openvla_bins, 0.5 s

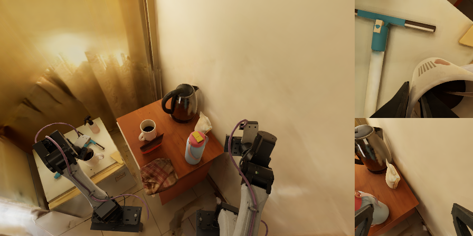R 246 76 777, 0 -38 92, 100 4 2, 90. L -539 201 1137, 4 25 97, 95 29 -11, 11. Camera 1000, 2 -54 -84

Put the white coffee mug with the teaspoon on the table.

128 128 128 128 128 128 255 133 118 112 126 126 124 0
